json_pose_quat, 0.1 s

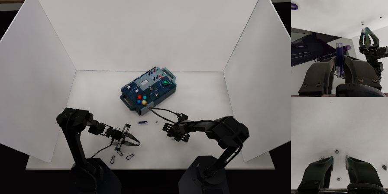R 209 -145 43, 6 11 -99, 50 86 13, 22. L 157 61 112, -29 -88 -37, 88 -40 27, 11. Camera -127 5 1078, 51 0 -86, -3 -100 -2
{"right": {"position": [0.209, -0.145, 0.043], "rotation": [0.014, 0.260, 0.963, 0.061], "gripper": 0.022}, "left": {"position": [0.157, 0.061, 0.112], "rotation": [0.391, 0.734, 0.384, -0.402], "gripper": 0.011}}

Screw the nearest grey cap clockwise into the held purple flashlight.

{"right": {"position": [0.209, -0.146, 0.029], "rotation": [0.014, 0.258, 0.964, 0.061]}, "left": {"position": [0.172, 0.069, 0.106], "rotation": [0.395, 0.790, 0.305, -0.357], "gripper": 0.000}}
